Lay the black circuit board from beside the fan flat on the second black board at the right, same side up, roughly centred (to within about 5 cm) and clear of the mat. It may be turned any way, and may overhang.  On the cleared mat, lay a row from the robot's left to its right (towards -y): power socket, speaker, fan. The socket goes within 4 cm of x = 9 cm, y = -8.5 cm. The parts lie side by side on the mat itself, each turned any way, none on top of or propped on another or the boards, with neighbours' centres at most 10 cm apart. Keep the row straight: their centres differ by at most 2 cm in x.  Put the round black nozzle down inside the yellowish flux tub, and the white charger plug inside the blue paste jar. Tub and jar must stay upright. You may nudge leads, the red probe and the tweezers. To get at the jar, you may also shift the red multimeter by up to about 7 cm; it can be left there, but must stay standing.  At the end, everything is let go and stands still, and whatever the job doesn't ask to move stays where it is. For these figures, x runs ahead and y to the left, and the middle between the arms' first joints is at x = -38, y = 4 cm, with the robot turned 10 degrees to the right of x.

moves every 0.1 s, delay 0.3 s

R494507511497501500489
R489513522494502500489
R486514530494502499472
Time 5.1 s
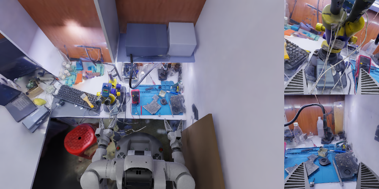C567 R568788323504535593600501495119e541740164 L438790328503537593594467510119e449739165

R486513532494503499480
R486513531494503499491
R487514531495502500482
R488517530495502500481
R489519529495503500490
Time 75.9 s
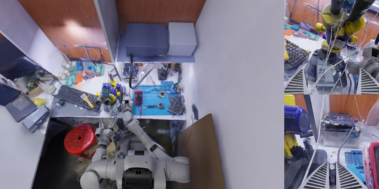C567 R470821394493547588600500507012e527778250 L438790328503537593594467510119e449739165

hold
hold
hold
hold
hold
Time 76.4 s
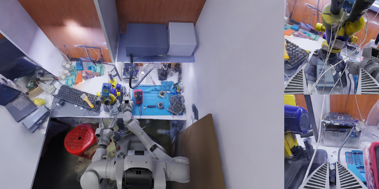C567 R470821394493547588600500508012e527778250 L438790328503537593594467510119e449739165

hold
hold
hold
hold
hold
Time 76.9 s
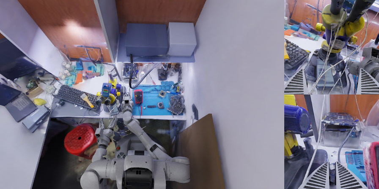C567 R470821394493547588600500508012e527778250 L438790328503537593594467510119e449739165

hold
R500500500500499500514
R500500500500499500508
R501500500500500499505
hold
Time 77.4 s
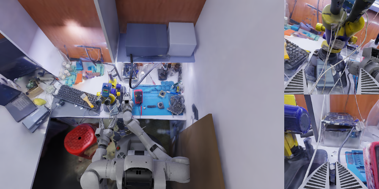C567 R470821394493547588600501508014e527778250 L438790328503537593594467510119e449739165

hold
hold
R503491494
R505482487
R509479478
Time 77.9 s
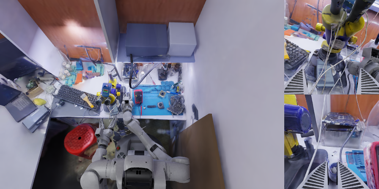C567 R470821394492547588600500508020e528779249 L438790328503537593594467510119e449739165

R514482472
R514488476
R513492474500500501516
R514493470500500501516
R514495469499500500510e506502466
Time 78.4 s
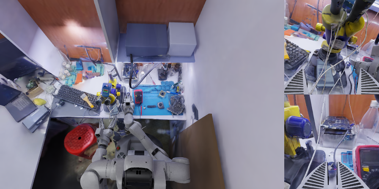C567 R474814386493547588600499508020e531781243 L438790328503537593594467510119e449739165

R511496476e501499471
R509497480500500501516
R509496484500500501516
R507496487500500500510
R505496489e498497484
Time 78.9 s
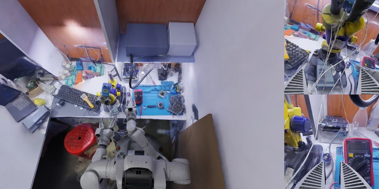C567 R479811373492547588600500509037e534782230 L438790328503537593594467510119e449739165

R505497492e496496484
R503498493
R504497495
R505496496
R505497496
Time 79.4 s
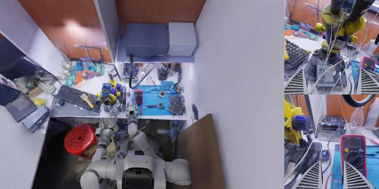C567 R482810367492548588600500509049e535782223 L438790328503537593594467510119e449739165

R504497496
R503497496e498497491
R502497498e497497492
hold
R502498501
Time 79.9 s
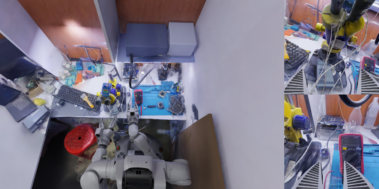C567 R483809364492548588600500509049e535782221 L438790328503537593594467510119e449739165

R502497502
R502497502
R502498502
R501499501
hold
hold
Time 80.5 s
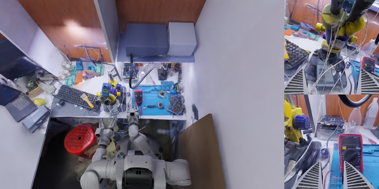C567 R483809364492548588600500509049e534781219 L438790328503537593594467510119e449739165

hold
hold
hold
hold
hold
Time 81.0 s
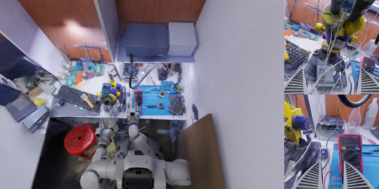C567 R483809364492547588600500509049e534781219 L438790328503537593594467510119e449739165

hold
hold
hold
hold
hold
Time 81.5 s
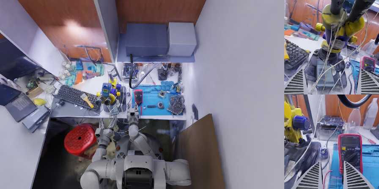C567 R483809364492547588600500509049e534781219 L438790328503537593594467510119e449739165

hold
hold
hold
hold
hold
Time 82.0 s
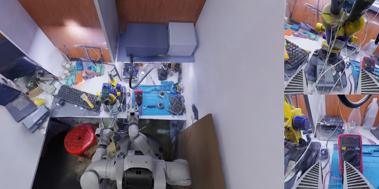C567 R483809364492547588600500509049e534781219 L438790328503537593594467510119e449739165

done
